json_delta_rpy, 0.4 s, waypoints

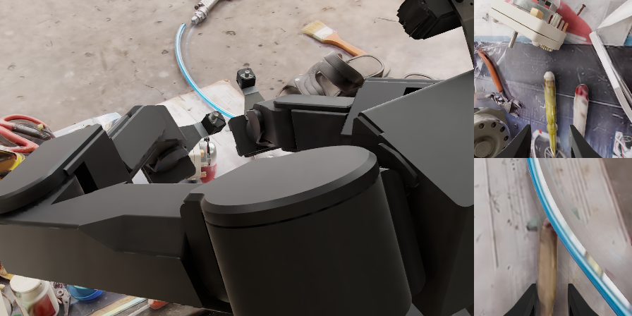R 639 -131 13, 61 -7 -79, -12 -99 0, 24. L 573 66 88, 47 -20 -86, -88 -10 -46, 29. Camera -296 421 945, 65 -37 -67, -49 -87 0

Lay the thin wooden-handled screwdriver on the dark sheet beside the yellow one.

{"right": {"position": {"x": 0.8, "y": 4.3, "z": 1.5}, "rotation": {"roll": 0.2, "pitch": 0.0, "yaw": -0.1}, "grip": 0.09}, "left": {"position": {"x": -0.2, "y": -0.3, "z": -0.1}, "grip": 0.30}}
